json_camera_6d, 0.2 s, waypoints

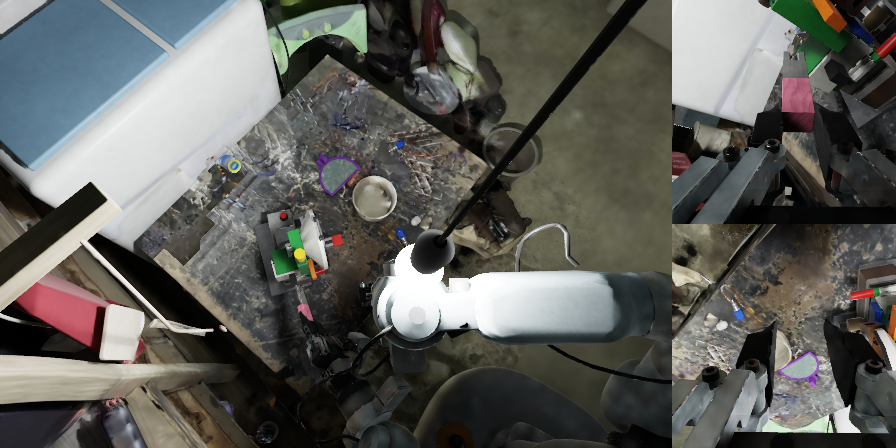R 81 121 795, -4 7 100, -99 9 -4, 29. L -61 188 849, -52 -62 59, 58 26 78, 18. Camera 1099, 0 -33 -94
{"right": {"position": [0.081, 0.121, 0.795], "rotation": [0.094, 0.993, -0.066, -0.995, 0.091, -0.044], "gripper": 0.029}, "left": {"position": [-0.061, 0.188, 0.849], "rotation": [0.631, -0.742, -0.227, 0.578, 0.255, 0.775], "gripper": 0.018}}

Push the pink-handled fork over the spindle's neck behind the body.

{"right": {"position": [0.081, 0.121, 0.795], "rotation": [0.093, 0.993, -0.066, -0.995, 0.090, -0.043], "gripper": 0.029}, "left": {"position": [-0.078, 0.180, 0.851], "rotation": [0.712, -0.691, -0.125, 0.440, 0.300, 0.846], "gripper": 0.000}}
